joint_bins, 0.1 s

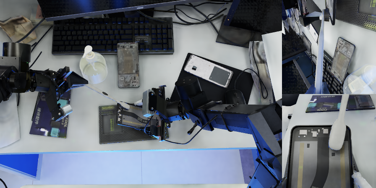R joints 27 103 41 17 -51 -40, 272 -14 56, 2 89 -45, 100 -4 -2, 74. L joints -4 87 61 -36 52 158, 332 143 169, 20 -82 -54, 2 56 -83, 7. Camera -2 -4 866, 39 -2 -92, -1 -100 1

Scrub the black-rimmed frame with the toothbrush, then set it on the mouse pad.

128 129 128 130 128 128 97 129 129 126 129 129 130 1
